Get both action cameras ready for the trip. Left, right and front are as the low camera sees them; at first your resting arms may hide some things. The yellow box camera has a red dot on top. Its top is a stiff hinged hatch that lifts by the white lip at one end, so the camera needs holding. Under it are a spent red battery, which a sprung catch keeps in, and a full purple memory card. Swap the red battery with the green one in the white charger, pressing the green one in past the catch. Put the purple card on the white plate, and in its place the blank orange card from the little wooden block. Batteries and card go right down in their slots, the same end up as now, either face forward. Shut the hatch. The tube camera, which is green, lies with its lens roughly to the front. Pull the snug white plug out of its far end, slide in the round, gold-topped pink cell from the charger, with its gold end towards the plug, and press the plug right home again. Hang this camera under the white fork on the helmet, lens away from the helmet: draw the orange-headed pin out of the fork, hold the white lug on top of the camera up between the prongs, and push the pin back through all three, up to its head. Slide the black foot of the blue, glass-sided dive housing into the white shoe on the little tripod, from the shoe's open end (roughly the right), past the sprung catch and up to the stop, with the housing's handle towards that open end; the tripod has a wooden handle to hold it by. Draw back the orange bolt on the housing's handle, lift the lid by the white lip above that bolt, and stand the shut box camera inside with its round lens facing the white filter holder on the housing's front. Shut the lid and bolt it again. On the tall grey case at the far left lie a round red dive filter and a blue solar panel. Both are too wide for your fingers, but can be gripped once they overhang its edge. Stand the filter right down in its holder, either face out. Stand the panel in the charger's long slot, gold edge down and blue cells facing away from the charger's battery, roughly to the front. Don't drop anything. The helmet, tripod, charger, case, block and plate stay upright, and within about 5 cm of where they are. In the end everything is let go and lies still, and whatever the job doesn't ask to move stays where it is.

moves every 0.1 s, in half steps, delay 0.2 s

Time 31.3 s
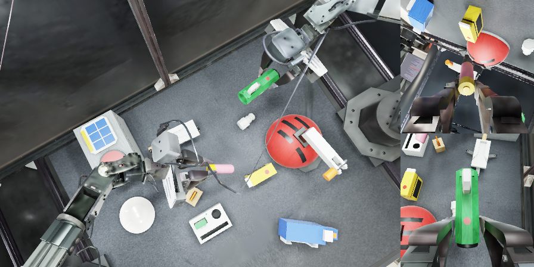C580 R541640307452580463561500420031 L513642260592538509475541587018

L491480549530472478490
L494478545530472481490
L494480545530470485490
L495480544531470488490
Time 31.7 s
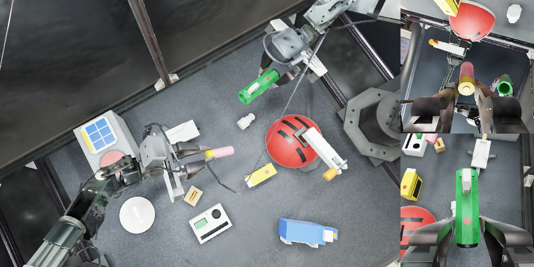C580 R541640307452580463561500420031 L511638268593522528466527590018

L494482545530468493490
L492480547531468495490
L500480554527470498490
L508480552524474498490
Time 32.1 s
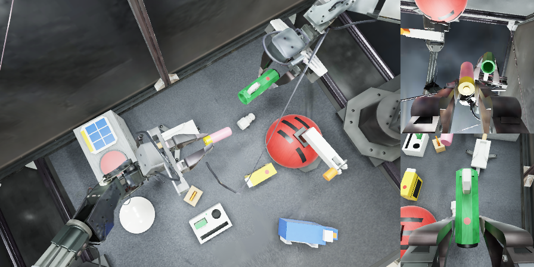C580 R541640307452580463561500420031 L510635276587510548452510587018

L512478549523478497490
L510478534514486497490
L512486526507492497490
L516492524504496498490
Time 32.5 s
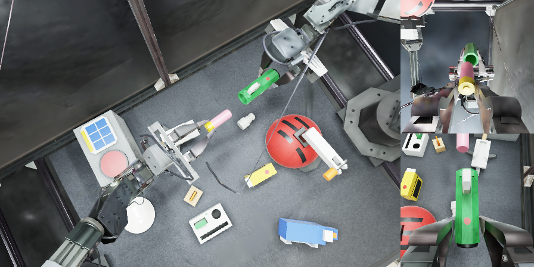C580 R541640307452580463561500420031 L511634283580504560440497580018

L520496521
L519494519
L516490517
L516490517
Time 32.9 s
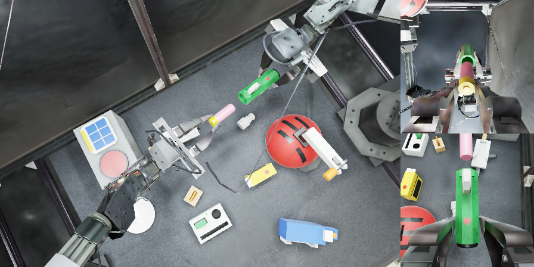C580 R541640307452580463561500420031 L514634286579503562438497579018

L516492517
L514490516
L510486511
L506486509
